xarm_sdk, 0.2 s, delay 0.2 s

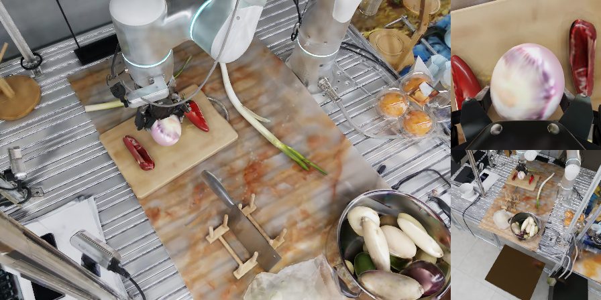R 494 7 80, 1 0 -100, 100 -7 1, 81. Camera 623 546 990, -24 -39 -89, -88 48 2
arm.set_servo_cartesian([493.8, 7.1, 80.0, 179.7, 0.0, 85.7])
arm.set_gripper_position(715)

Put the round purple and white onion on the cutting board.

arm.set_servo_cartesian([490.5, 6.7, 69.2, 180.1, 0.2, 85.8])
arm.set_gripper_position(362)
